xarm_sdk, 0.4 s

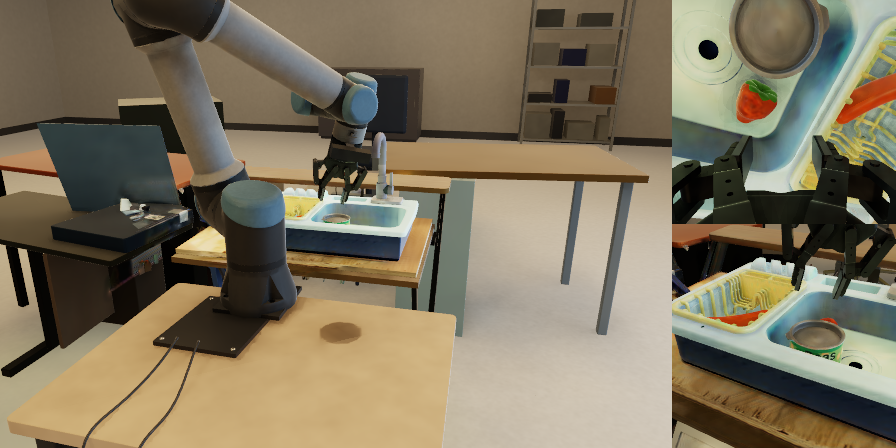R 348 -62 89, 11 27 -96, -40 89 20, 46. Camera -908 -399 456, 92 24 -32, 25 -97 0
arm.set_servo_cartesian([348.2, -61.8, 89.4, 168.1, 12.0, -158.4])
arm.set_gripper_position(461)

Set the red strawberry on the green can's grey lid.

arm.set_servo_cartesian([333.1, -93.0, 72.3, 165.3, 12.5, -165.0])
arm.set_gripper_position(463)
